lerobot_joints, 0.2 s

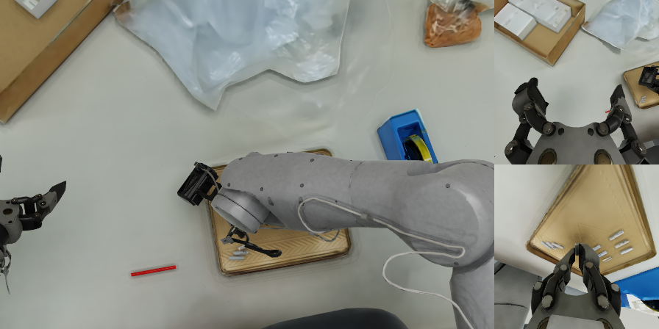R joints -153 94 132 -85 45 17 46, 376 4 45, 0 -1 -100, 74 -68 1, 6. L joints 81 -52 -111 -125 37 -5 -75, 457 340 262, 78 -22 -59, -28 -96 -1, 121. Camera 192 43 1201, 24 -4 -97, -16 -99 0
{"right_j1.pos": -152.9, "right_j2.pos": 94.3, "right_j3.pos": 131.9, "right_j4.pos": -84.6, "right_j5.pos": 45.4, "right_j6.pos": 17.0, "right_j7.pos": 46.1, "right_grip.pos": 5, "left_j1.pos": 80.6, "left_j2.pos": -52.2, "left_j3.pos": -110.7, "left_j4.pos": -125.0, "left_j5.pos": 36.9, "left_j6.pos": -5.5, "left_j7.pos": -75.1, "left_grip.pos": 100}

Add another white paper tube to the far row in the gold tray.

{"right_j1.pos": -154.6, "right_j2.pos": 92.9, "right_j3.pos": 132.6, "right_j4.pos": -81.6, "right_j5.pos": 50.1, "right_j6.pos": 22.6, "right_j7.pos": 45.8, "right_grip.pos": 1, "left_j1.pos": 80.6, "left_j2.pos": -52.2, "left_j3.pos": -110.7, "left_j4.pos": -125.0, "left_j5.pos": 36.9, "left_j6.pos": -5.5, "left_j7.pos": -75.1, "left_grip.pos": 100}
